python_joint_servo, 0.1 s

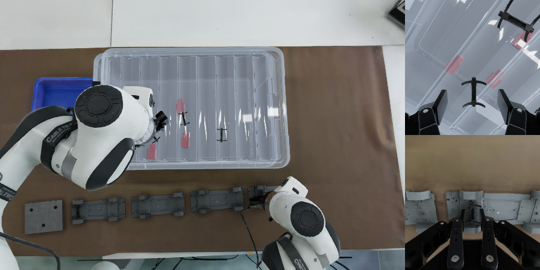R joints 18 -15 13 -158 5 144 24, 326 -211 25, -1 0 -100, 6 -100 0, 29. L joints 25 9 -57 -106 8 112 -69, 538 163 198, 0 0 -100, 62 -79 0, 69. Camera 444 8 858, 14 0 -99, -1 -100 0
right.servo_j([0.318, -0.258, 0.219, -2.758, 0.080, 2.507, 0.426])
right.gripper.move(0.029)
left.servo_j([0.445, 0.158, -1.002, -1.850, 0.146, 1.959, -1.212])
left.gripper.move(0.069)

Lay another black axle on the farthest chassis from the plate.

right.servo_j([0.318, -0.258, 0.219, -2.758, 0.079, 2.507, 0.426])
right.gripper.move(0.007)
left.gripper.move(0.066)
